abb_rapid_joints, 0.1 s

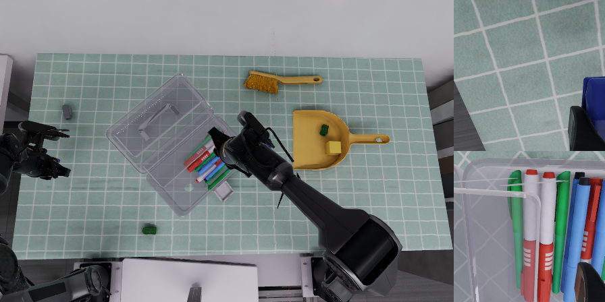R joints 42 107 -78 -1 53 89, 306 -35 97, 14 12 -98, -72 -67 -19, 19. L joints 20 95 -56 3 51 34, 272 414 70, 0 5 -100, -26 -96 -5, 17. Camera 147 12 868, 21 -6 -98, -1 -100 6
T_ROB_R: MoveAbsJ [41.5,106.7,-77.5,-0.7,52.5,89.4], vmax, fine, tool0;
T_ROB_R: g_MoveTo 19.2;
T_ROB_L: MoveAbsJ [20.4,94.8,-55.6,3.3,51.3,34.0], vmax, fine, tool0;
T_ROB_L: g_MoveTo 16.7;

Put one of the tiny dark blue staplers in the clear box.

T_ROB_R: MoveAbsJ [39.2,104.6,-76.1,-1.5,54.5,86.5], vmax, fine, tool0;
T_ROB_R: g_MoveTo 18.3;
T_ROB_L: MoveAbsJ [12.7,89.4,-51.3,6.9,51.7,18.8], vmax, fine, tool0;
T_ROB_L: g_MoveTo 0.2;
